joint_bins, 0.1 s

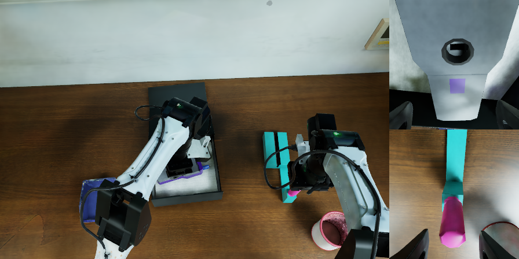R joints -6 101 79 -69 -2 -5, 319 -281 122, -1 3 -100, -2 -100 -3, 42. L joints -30 143 138 -95 -10 43, 398 62 98, -8 24 -97, -96 -27 2, 67. Camera 60 -7 941, 47 0 -88, -3 -100 -1

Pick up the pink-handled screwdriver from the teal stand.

128 128 126 129 128 130 104 128 128 128 128 128 128 163
